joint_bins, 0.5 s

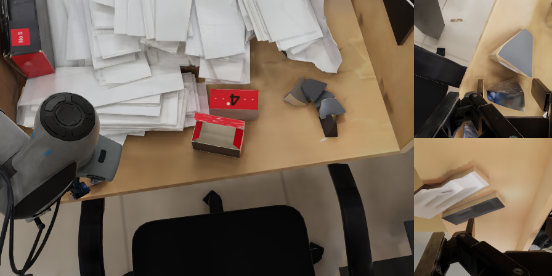R joints -2 -64 -8 -159 -5 127 -6, 353 -506 403, 51 -1 -86, -1 100 -2, 87. L joints 51 -17 -101 -163 -2 153 17, 257 283 19, 6 36 -93, 90 39 21, 62. Camera 6 -11 861, 32 0 -95, -13 -99 -5

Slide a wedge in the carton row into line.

128 128 128 128 128 128 128 255 131 130 126 129 134 128 122 180
